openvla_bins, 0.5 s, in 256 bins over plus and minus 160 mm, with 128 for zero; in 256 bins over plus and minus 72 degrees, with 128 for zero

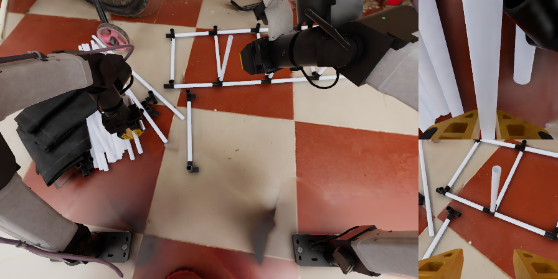R 106 -195 430, -39 -31 87, 88 -40 25, 39. L -234 -18 580, 9 55 83, 92 -37 15, 11. Camera 558, -2 -39 -92

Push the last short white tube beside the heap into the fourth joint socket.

128 128 128 128 128 128 110 134 92 95 151 129 136 0
